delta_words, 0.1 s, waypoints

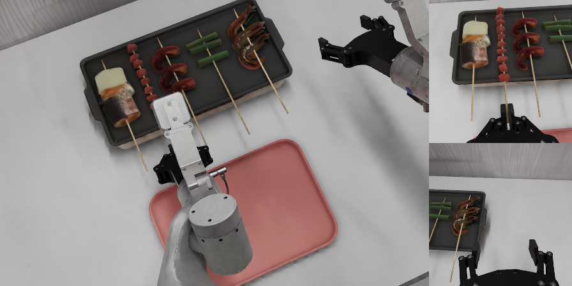R 204 731 415, -40 60 69, 87 0 50, 71. L -62 822 256, -29 71 64, 91 0 40, 2. Camera 913, 0 95 31, 100 0 0

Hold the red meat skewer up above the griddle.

L up 16 away 2 tipaway 1 cw 1 close 2
